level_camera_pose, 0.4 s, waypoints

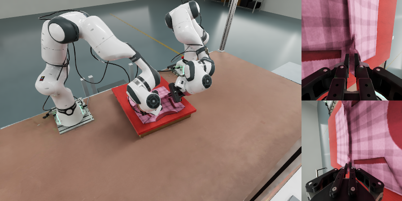R -74 762 836, -24 70 68, 28 72 -64, 12. L 135 755 941, -45 70 56, -32 -71 63, 12. Camera 878, 0 65 76, 100 0 0
R481691459476570568528572436012 L534689485455570556468429563012

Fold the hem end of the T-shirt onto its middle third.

R484688460478568570532573439032 L535687486454568558469427561032
